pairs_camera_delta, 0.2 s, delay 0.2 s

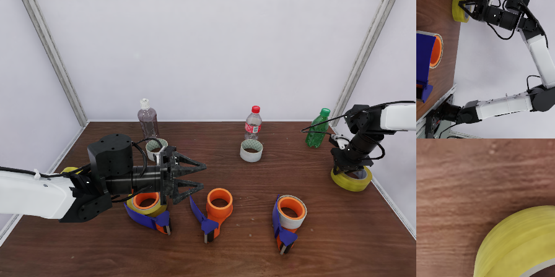R 437 111 717, -1 66 75, 100 -1 2, 19. L -19 87 486, 97 -1 24, 11 -86 -50, 55. Camera 575, 0 -77 -63

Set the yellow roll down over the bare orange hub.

R: position x=+0 y=-2 z=-3 rotation rx=+0.2 ry=+0.6 rz=+0.1 grip=-16 | L: position x=+23 y=-10 z=+11 rotation rx=+5.0 ry=-2.0 rz=+6.2 grip=-1
